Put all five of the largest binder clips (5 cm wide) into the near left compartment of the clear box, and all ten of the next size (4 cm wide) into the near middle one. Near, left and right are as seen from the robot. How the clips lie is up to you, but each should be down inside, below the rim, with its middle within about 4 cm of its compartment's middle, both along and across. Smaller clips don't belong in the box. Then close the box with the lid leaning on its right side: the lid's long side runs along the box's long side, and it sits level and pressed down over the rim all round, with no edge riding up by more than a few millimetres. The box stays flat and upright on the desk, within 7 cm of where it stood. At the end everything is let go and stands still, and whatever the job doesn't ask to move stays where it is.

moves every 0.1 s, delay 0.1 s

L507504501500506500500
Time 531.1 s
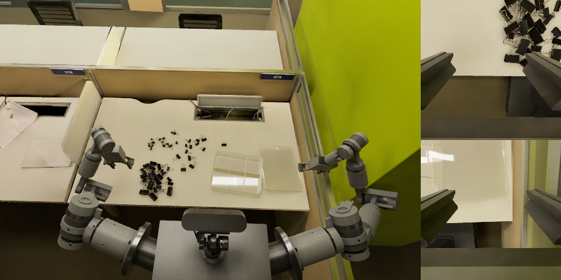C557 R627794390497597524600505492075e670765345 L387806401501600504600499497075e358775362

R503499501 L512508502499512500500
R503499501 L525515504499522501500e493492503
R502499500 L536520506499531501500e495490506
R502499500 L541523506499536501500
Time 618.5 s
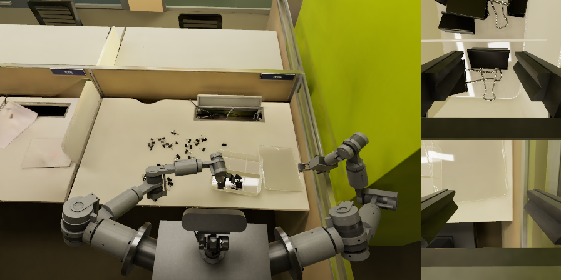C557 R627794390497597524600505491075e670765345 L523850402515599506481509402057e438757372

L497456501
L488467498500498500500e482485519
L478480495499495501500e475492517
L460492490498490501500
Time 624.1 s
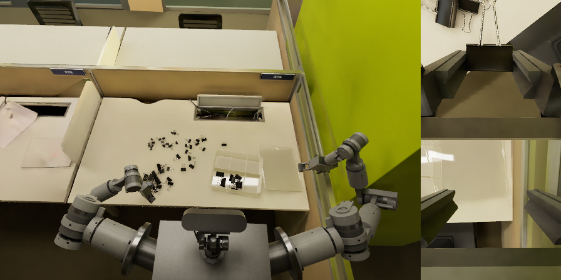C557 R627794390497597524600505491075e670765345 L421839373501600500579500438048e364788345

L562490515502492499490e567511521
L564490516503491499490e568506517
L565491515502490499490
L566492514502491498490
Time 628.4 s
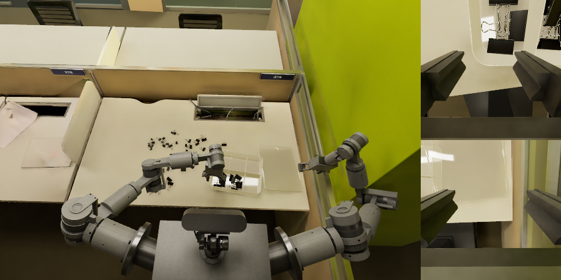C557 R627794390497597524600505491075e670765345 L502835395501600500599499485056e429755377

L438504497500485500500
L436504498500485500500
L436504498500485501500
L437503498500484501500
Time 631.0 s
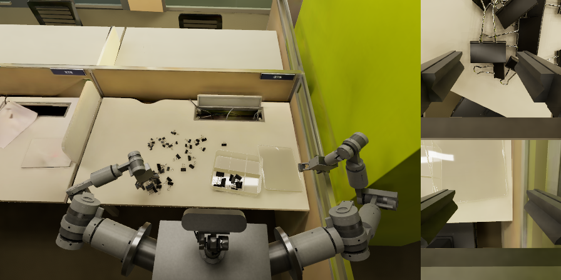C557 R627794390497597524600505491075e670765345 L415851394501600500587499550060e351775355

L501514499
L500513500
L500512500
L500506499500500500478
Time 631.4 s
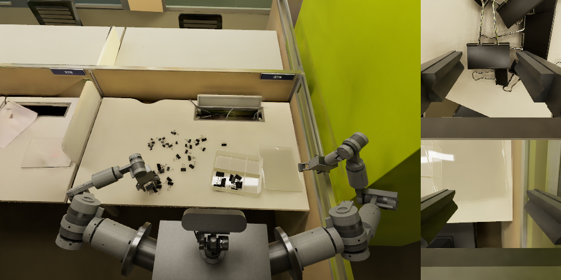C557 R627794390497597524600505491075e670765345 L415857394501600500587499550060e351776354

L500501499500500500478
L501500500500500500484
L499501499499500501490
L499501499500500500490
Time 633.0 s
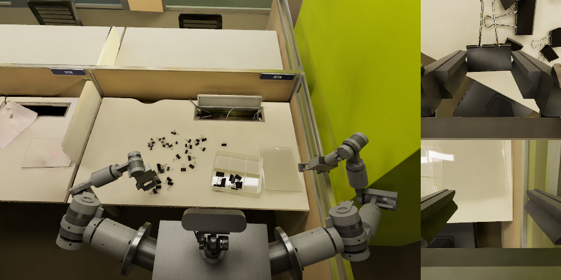C557 R627794390497597524600505491075e670765345 L417841389501600500587500550048e354775357

hold
hold
L508498502500507500490
L516496505501513500490
L530493509501524499490
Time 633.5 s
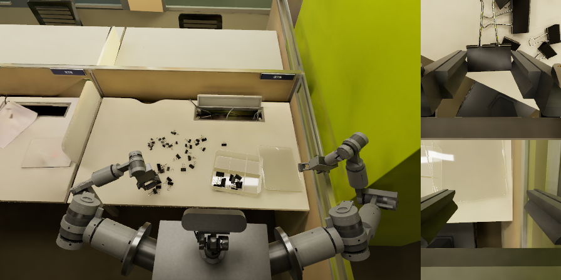C557 R627794390497597524600505491075e670765345 L420840390500600501591500541048e358774361

L543490511501534499490
L549488513502537499490
L552487515502540499490e540490528
L553488516502540499490e542489526
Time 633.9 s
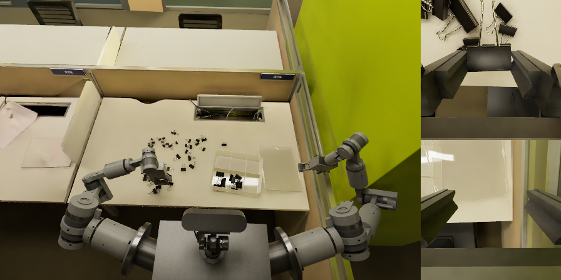C557 R627794390497597524600505491075e670765345 L440835394502600502599498484048e371770371

L553491514502539499490
L554492516504539499490
L555494516505540499490
L556497515505540499490
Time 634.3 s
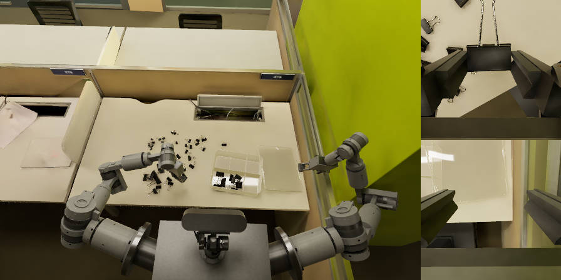C557 R627794390497597524600505491075e670765345 L464833400505600504570500429048e389764380

L556498515505539499490
L557499515506539499490
L556500515506539500490
L549500513505534500490
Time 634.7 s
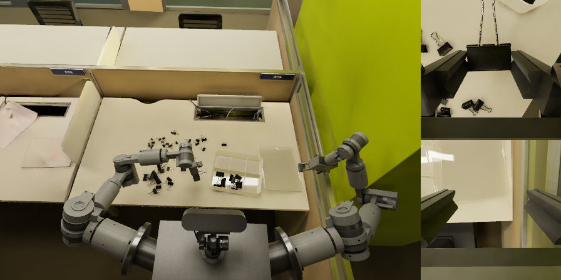C557 R627794390497597524600505491075e670765345 L488833405510599508515507401048e405756384

L543499512504529499490
L531499507502520499490
L519500505502512500490e517498498
L509500502501506500490e509502497
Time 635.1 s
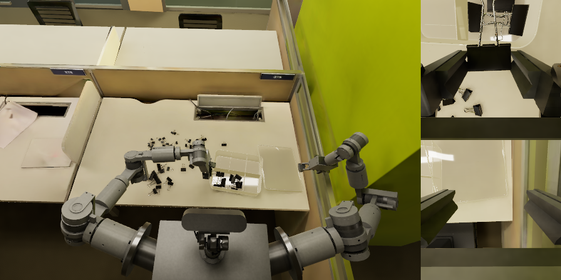C557 R627794390497597524600505491075e670765345 L502833408513599509482511402048e416751385

L502500500
hold
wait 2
L508501497499497504507
L515502494499495508500
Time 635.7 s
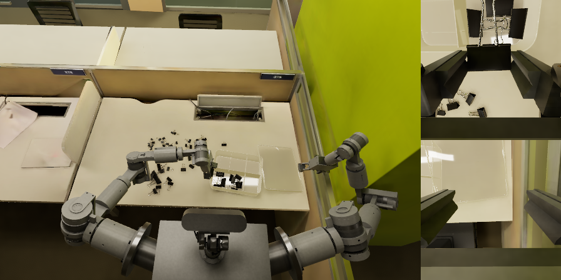C557 R627794390497597524600505491075e670765345 L503833408510599509483510402048e422751383

L516507493499496507500
L514512493499497506500
L508520496500499503500
L503526499
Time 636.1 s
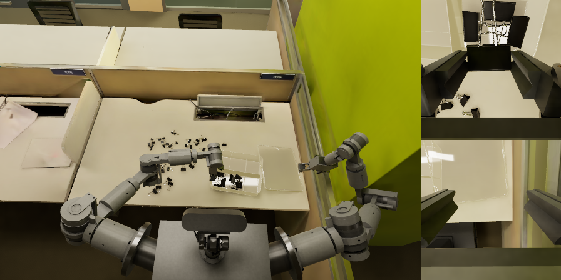C557 R627794390497597524600505491075e670765345 L510838405503600508486508401048e434749378

L500528499
L500527499e504505495
L500522499e504501497
L501515499
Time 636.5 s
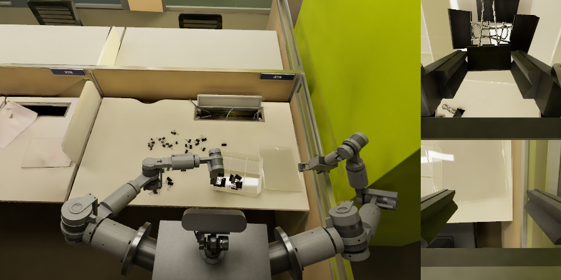C557 R627794390497597524600505491075e670765345 L509849406502600509486509401048e436752376

L501508500500500500514
L501502499500500500508
L500500499500500500505
hold
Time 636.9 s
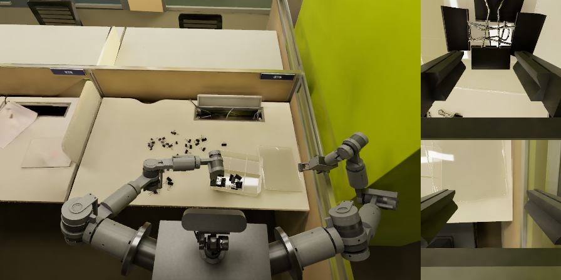C557 R627794390497597524600505491075e670765345 L509851406502600509486509401057e437752375

hold
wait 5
L500491500
L500481500
L497470501
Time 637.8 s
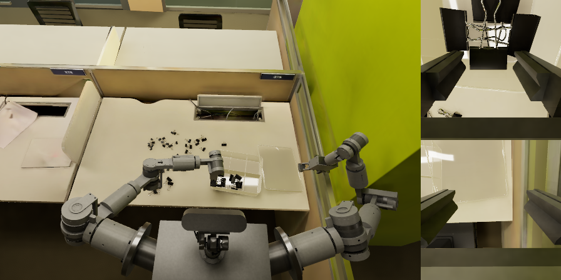C557 R627794390497597524600505491075e670765345 L509848405502600509486509401056e436751377

L496463502
L484474504499496500500
L472487505499493500500
L455496506499489500500
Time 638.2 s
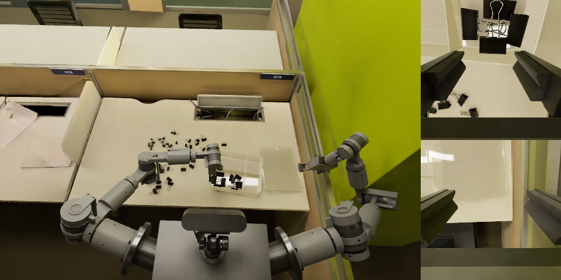C557 R627794390497597524600505491075e670765345 L503836407502600508492508401056e427748382

L442502509498485500500
L438503509498484500500
L436503510499484500500
L437504509499484500500
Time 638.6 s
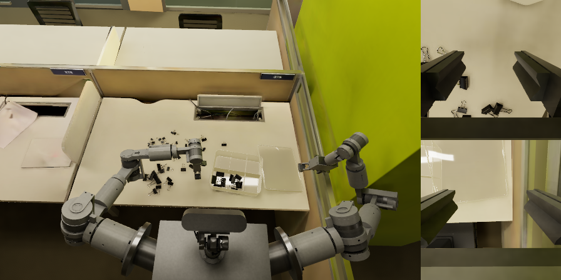C557 R627794390497597524600505491075e670765345 L478837411501600505515505401056e406751386

L437504509498484500500
L436503509498484500500
L436503509498483499500
L437504508498484499500
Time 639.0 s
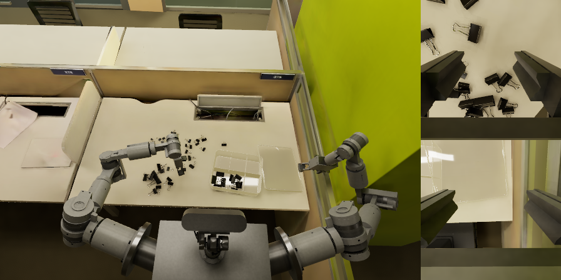C557 R627794390497597524600505491075e670765345 L451838416500600503539502408056e383754385

L436504509498484500500
L443504508499485500500
L450505506499487500500e467504484
L466514504499492500500e481509487
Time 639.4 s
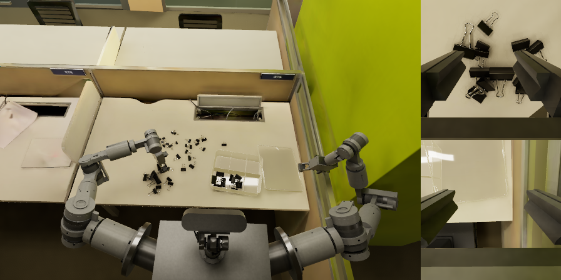C557 R627794390497597524600505491075e670765345 L428840420501600500558500419056e365755380

L481523502499496500500
L492522500
L498518500
L500510500
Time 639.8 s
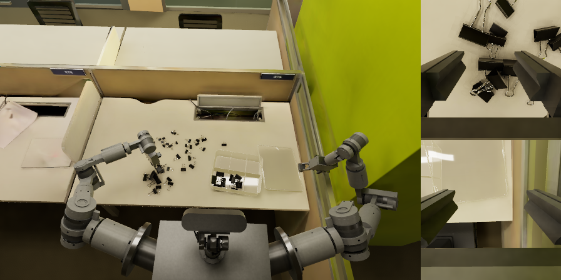C557 R627794390497597524600505491075e670765345 L423848421501600499562499421056e361758377

L500502500
hold
hold
L500493502
L499486504500502500500
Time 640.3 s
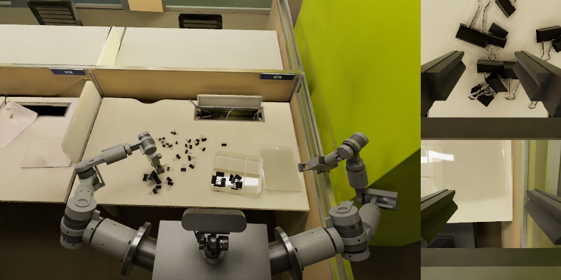C557 R627794390497597524600505491075e670765345 L422849421501600499562499421056e362757377

L499489508501515500500
L499493512501527500500
L499498514501529501500
L499501514501528500500
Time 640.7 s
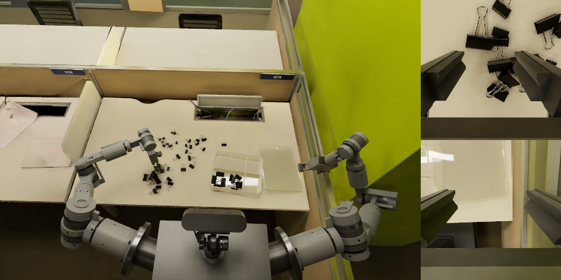C557 R627794390497597524600505491075e670765345 L422845425500600501531501405056e362755379

L499507509500516500500
L499511507500505500500
L500507504
hold
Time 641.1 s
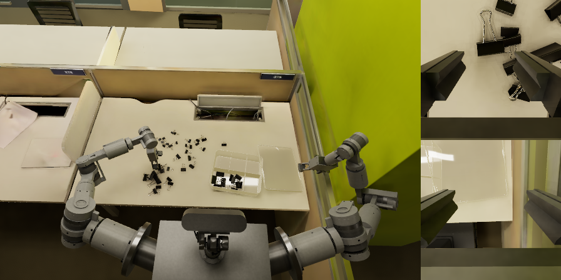C557 R627794390497597524600505491075e670765345 L422848429500600501517501401056e364754380

hold
hold
L501503499500505500500
L502506499499511501500
L502509500499509501500
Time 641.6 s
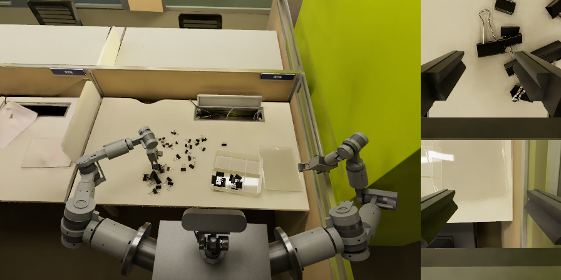C557 R627794390497597524600505491075e670765345 L422850428500600500508500400056e365754380

L502511500500505500500
L501512500
L500514499
L500513499
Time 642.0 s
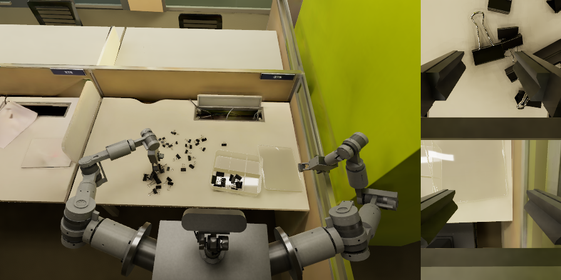C557 R627794390497597524600505491075e670765345 L423854428500600500504500400056e366756380

L500512500
L500507500500500500473
L500502500500500500473
L500500500500500500482
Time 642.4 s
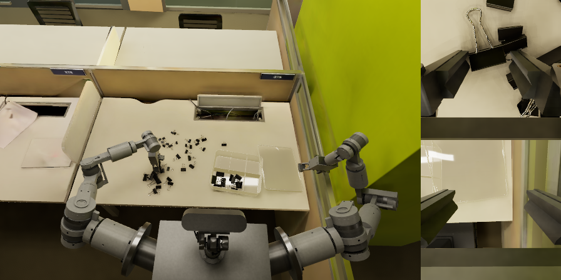C557 R627794390497597524600505491075e670765345 L423857429500600501503501400037e367757380

L500500500500500500492
L500499500500500500492
L500500499500500500492
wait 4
L500490500
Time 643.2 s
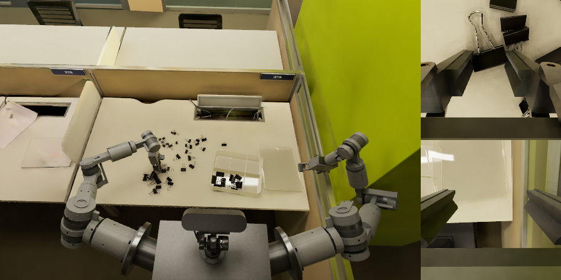C557 R627794390497597524600505491075e670765345 L423857429500600501503501400037e367756380

L500481500
L500470501
L500462502
L499469502
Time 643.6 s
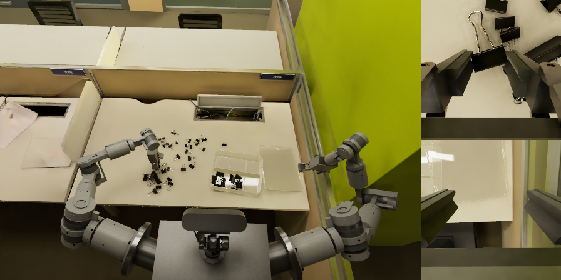C557 R627794390497597524600505491075e670765345 L423846428500600500503500400037e365753381

L499477501
L500488501
L500497501
hold
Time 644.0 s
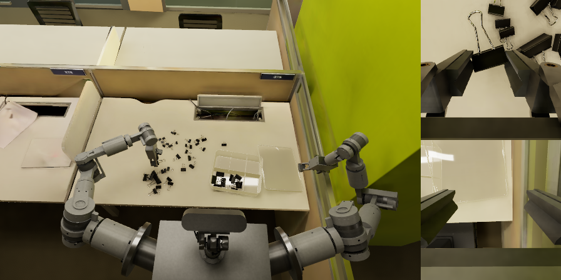C557 R627794390497597524600505491075e670765345 L423840428500600500503500400037e364750382

hold
L510499497500497499490
L518498493501494499490
L534496488503489499490
L547494484503484498490
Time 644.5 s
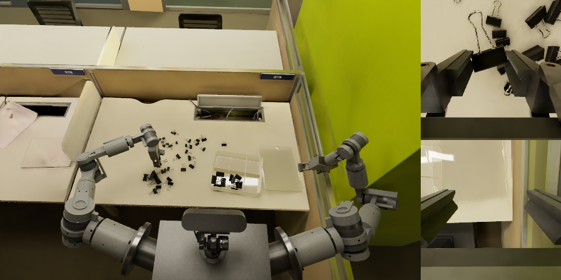C557 R627794390497597524600505491075e670765345 L430839425501600502515502401037e368752383

L555493481503483497490
L557493479504482497490
L558493479504483498490
L558493479504482498490
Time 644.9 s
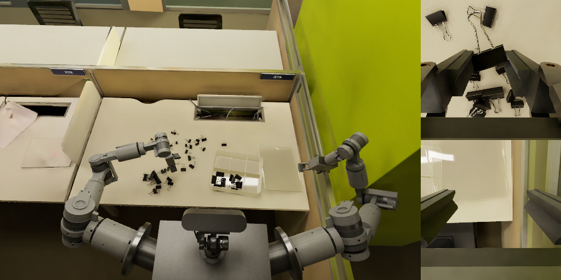C557 R627794390497597524600505491075e670765345 L454836415504600508543505410037e381757383

L559494479504482497490e548519495
L559495479504483497490e552519492
L560497477505484495490
L561497478506484492490
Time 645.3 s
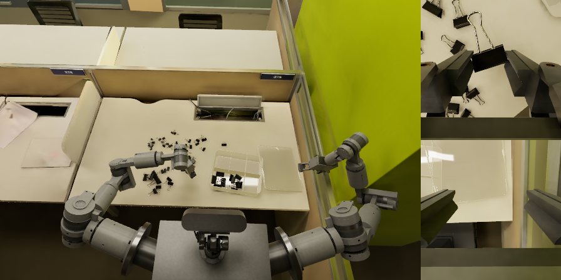C557 R627794390497597524600505491075e670765345 L479833406507598516567507426036e401764379

L559499479507484492490
L558500479507484492490
L559500478506484492490
L559500478506484492490
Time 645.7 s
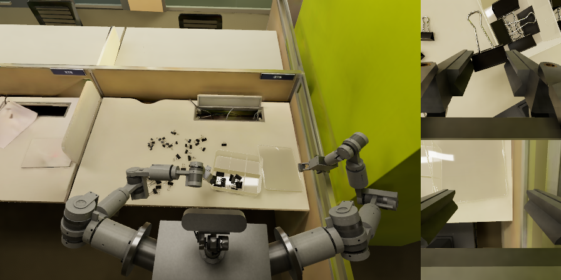C557 R627794390497597524600505491075e670765345 L503833396513595528585504447036e420769371

L560500477507485492490
L560500478507485492490
L551501481505486494490e546490480
L545500482504488494490e541476492
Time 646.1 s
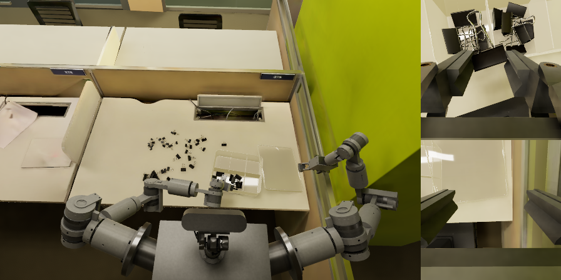C557 R627794390497597524600505491075e670765345 L527834385516591539595497469036e439768361

L531499489504492496490
L521497494503496498490
L510499498
L502498501
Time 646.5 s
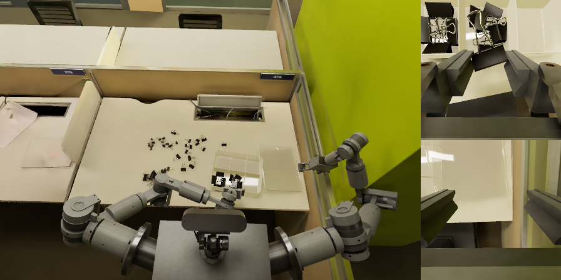C557 R627794390497597524600505491075e670765345 L537834381516588544597493477036e449759361

hold
hold
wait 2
L501500505496505499507
L502500510493511499500
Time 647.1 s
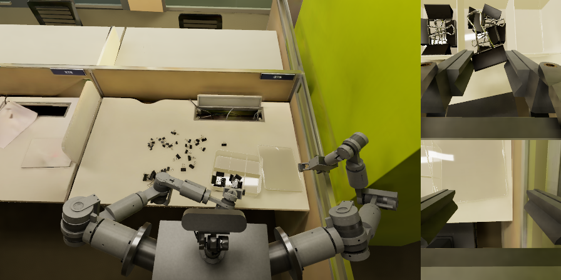C557 R627794390497597524600505491075e670765345 L537834382518589541596493474036e448756364

L503499518487518499500
L503499525483524498500e473476534
L503499523484522497500e482475527
L503498522486518498500
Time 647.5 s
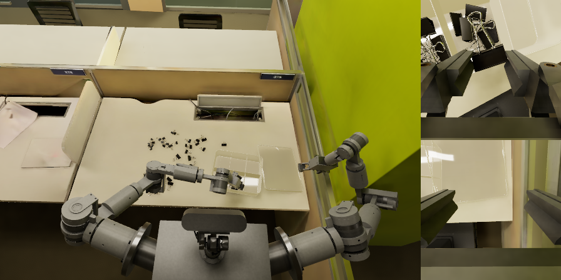C557 R627794390497597524600505491075e670765345 L538835391527595514583484446036e441751373

L503508514491510499500
L501517508497502499500
L501525501
L500530499
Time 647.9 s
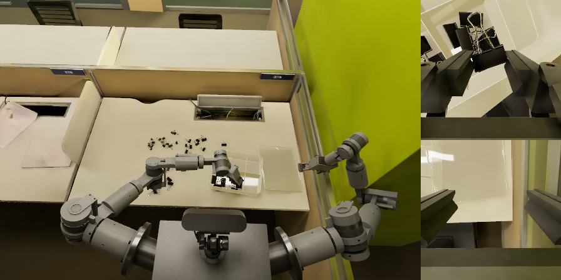C557 R627794390497597524600505491075e670765345 L539840395529595503577478440037e441749375

L500526498e505505494
L500519496e504501497
L499509499500500500514
L500502499500500500508
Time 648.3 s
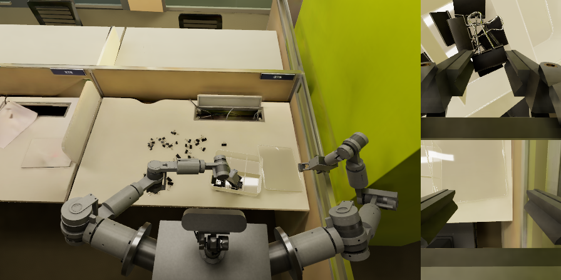C557 R627794390497597524600505491075e670765345 L539849394529595503577478440039e442752372

L500500500500500500505
hold
hold
hold
